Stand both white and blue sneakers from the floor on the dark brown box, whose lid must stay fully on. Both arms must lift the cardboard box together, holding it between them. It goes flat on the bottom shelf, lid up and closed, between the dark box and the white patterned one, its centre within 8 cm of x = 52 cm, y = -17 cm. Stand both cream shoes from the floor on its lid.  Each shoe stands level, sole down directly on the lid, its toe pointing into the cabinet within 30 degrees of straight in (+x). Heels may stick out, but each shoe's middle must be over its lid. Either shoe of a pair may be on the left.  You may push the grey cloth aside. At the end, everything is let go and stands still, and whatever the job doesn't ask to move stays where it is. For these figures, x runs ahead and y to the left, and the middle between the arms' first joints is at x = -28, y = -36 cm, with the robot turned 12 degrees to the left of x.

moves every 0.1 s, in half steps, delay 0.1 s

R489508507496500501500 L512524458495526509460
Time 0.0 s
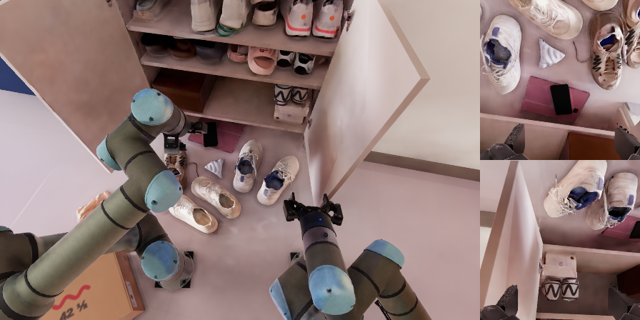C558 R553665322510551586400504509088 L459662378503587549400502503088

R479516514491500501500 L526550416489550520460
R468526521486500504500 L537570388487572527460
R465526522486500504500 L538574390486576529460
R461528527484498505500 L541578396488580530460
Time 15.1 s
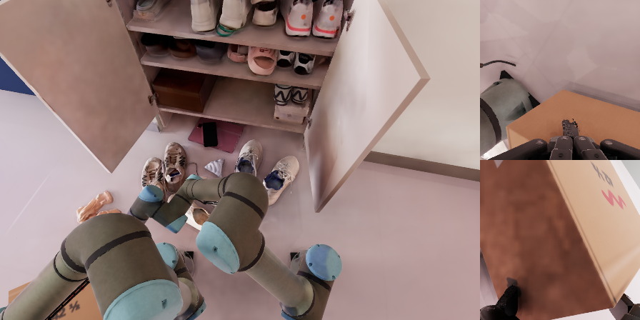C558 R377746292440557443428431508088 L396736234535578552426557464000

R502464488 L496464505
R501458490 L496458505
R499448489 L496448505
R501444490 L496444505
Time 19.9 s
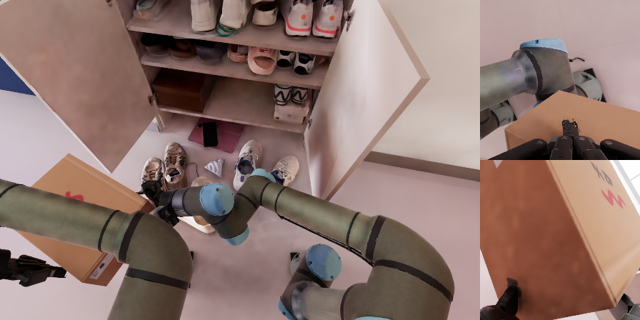C558 R428680318419556519466431564088 L390670270558581502426552543000

R525492494500514500500 L506490534504516501500
R525492494500514500500 L508490534502514501500
R525494494499514502500 L508490534504514501500
R525494494499514502500 L509492537504516501500
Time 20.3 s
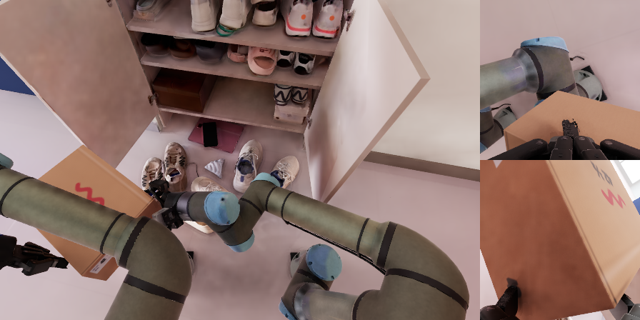C558 R433678319422556528473430567088 L391669275557582497430550551000

R525494494499512502500 L509492537504516501500
R525492496499512502500 L509492537504516501500
R525494496498512499500 L510492535504514499500
R523496495498514499500 L511492535504514501500
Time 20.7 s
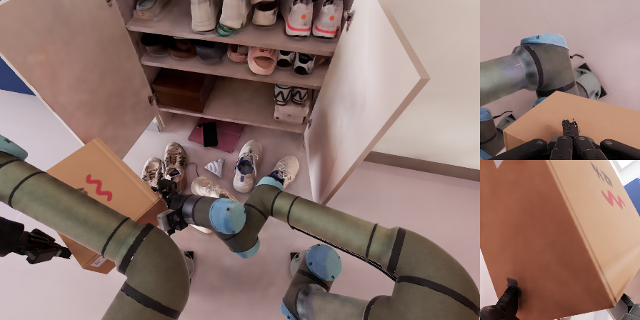C558 R439677320425556535481430569088 L391668281555583492435548559000

R523496495500514500500 L511494535504514501500
R523496495499512502500 L511494535504514501500
R523496495499512502500 L511496535504514499500
R516496495499508502500 L510496527504510499500
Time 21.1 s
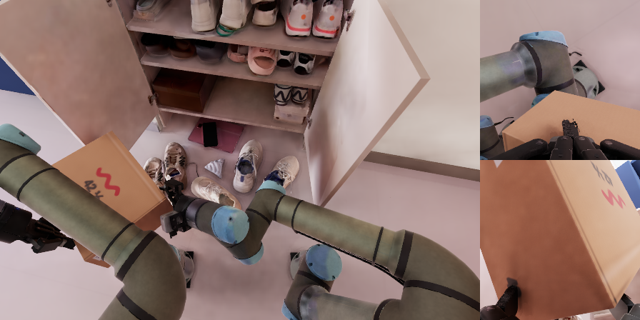C558 R444676320429556543488430571088 L393667287553584488441546566000

R515498494500508500500 L512496527504510501500
R516498495500510500500 L513496530504512501500
R520500496498512499500 L514496534504514501500
R518500496499512502500 L514496534504512499500
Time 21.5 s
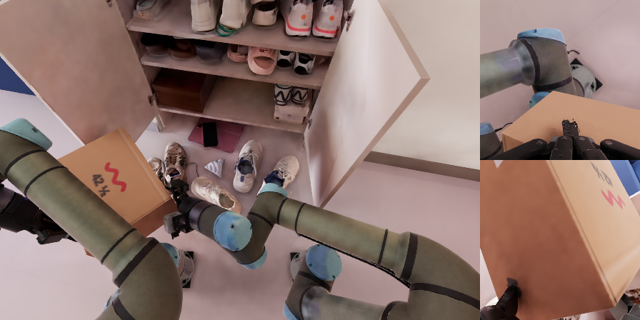C558 R448676321433556548493430571088 L394666291550585486445544571000

R518500497499510502500 L514498534504512499500
R518498497500510500500 L515498532504512501500
R518498497498510499500 L515498532504512501500
R516500497498510499500 L517498533504512501500
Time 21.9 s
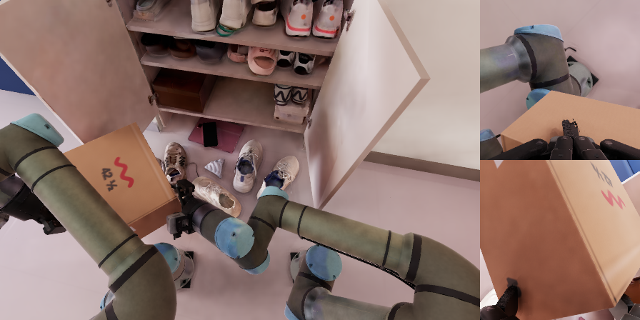C558 R452675322437556554499430572088 L396666297548586483451542577000

R516500497499510502500 L516498535504512499500
R516500497499510502500 L518498533504512499500
R516500497499510502500 L518498533506510500500
R517500499500510500500 L518500533506512500500
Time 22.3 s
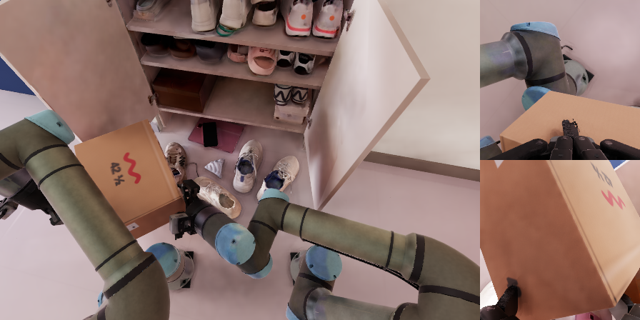C558 R456675322441556559505430572088 L398666302545587481457539581000

R511500497500506500500 L515500524504508499500
R511502497500506500500 L515500524503508499500
R511504497499508502500 L517500527504508499500
R515504501499510502500 L518500533504510499500
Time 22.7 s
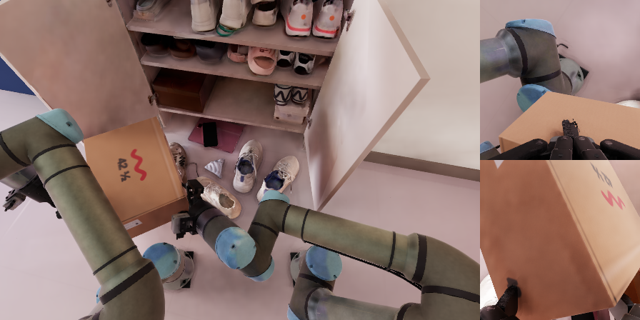C558 R459675323445556562510430571088 L400666307543588481462537585000

R515504501498510499500 L519500532506510500500
R515502501498508499500 L519500532504510499500
R515502501500510500500 L519500532506512500500
R513502500499508502500 L517500531504510499500
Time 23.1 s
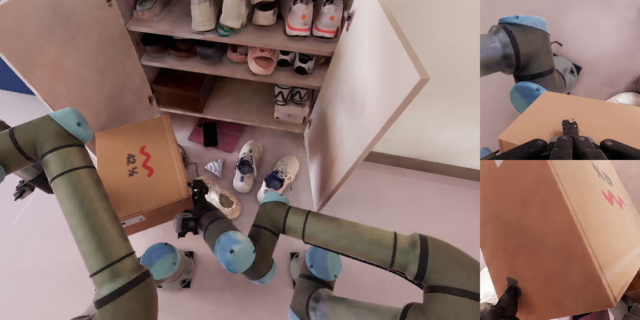C558 R462676324450556566515430570088 L402666312540589481468534588000

R513504500500508500500 L518502529504510499500
R512504502498508499500 L520502528504508499500
R514506502500508500500 L522504530506510500500
R511506504499508502500 L522502530506510500500
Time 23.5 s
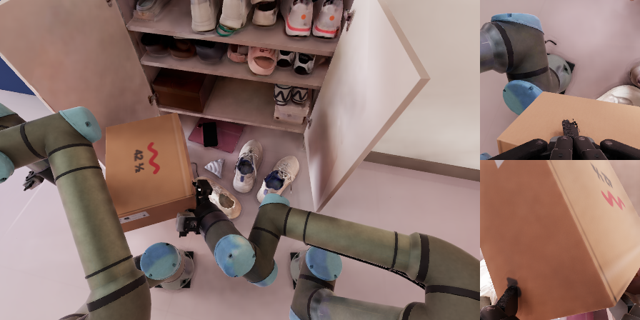C558 R466676325455556569520430569088 L404667318538590481473531591000

R512504502499508502500 L522502530505510497500
R511504504500508500500 L522502530505510497500
R514506502498508499500 L522502530505510497500
R508504501 L517502525504508499500
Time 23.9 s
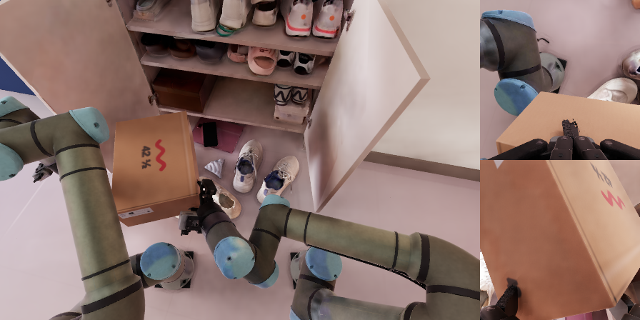C558 R469677327459555572524430567088 L407667323536591481480527594000

R508506501498506499500 L518502523504506499500
R509506505500506500500 L519504525504506499500
R511508506500508500500 L522504528505508497500
R511508506499508502500 L522504528505508497500
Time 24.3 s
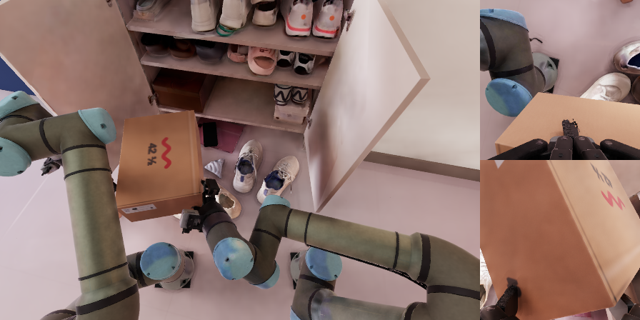C558 R471677328463556574527430566088 L409668327534592482484524596000

R511508506499508502500 L522504528507508498500
R511508506500508500500 L522504530507508498500
R513506506500508500500 L522504528507508498500
R509506503 L520502523503508499500
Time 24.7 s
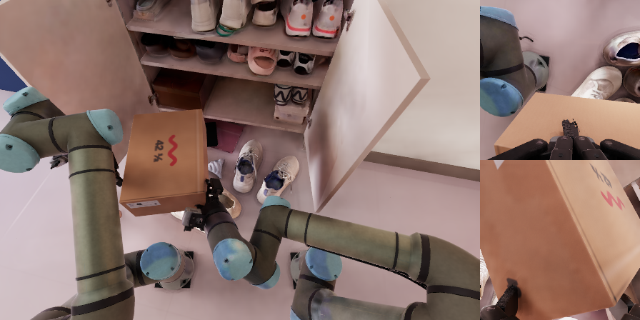C558 R474678329467555576532430564088 L412669332533593484489520597000

R507506504498504499500 L520504523504508499500
R508508507498506499500 L519504525504506499500
R510508509498506499500 L522506528507506498500
R510508509499506502500 L522504528505508497500
